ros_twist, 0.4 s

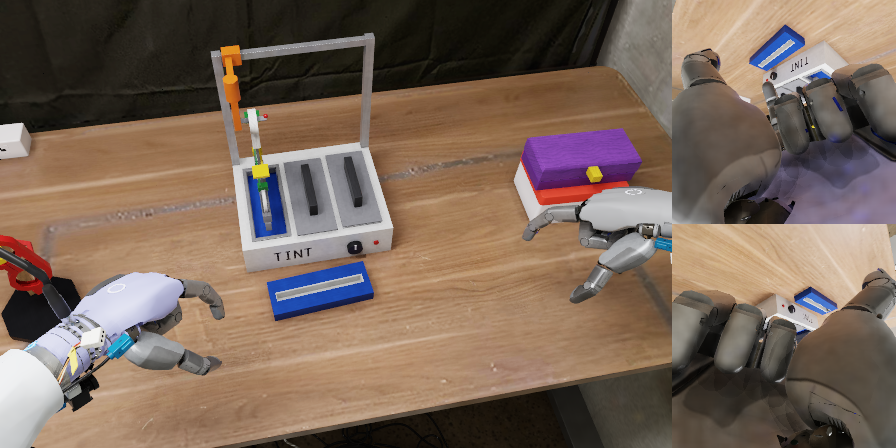R 421 -301 188, -8 42 -90, -99 -17 1, 93, tips -76 -107 229, -76 -218 230, -30 -142 132, -9 -145 128, 10 -152 121. L 407 170 201, -8 -41 -91, 98 -19 0, 54, tips -62 141 217, -60 206 219, -24 158 120, -4 160 116, 15 165 107. Camera 37 98 885, 59 -13 -79, -22 -98 0

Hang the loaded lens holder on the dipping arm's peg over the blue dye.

finished: true
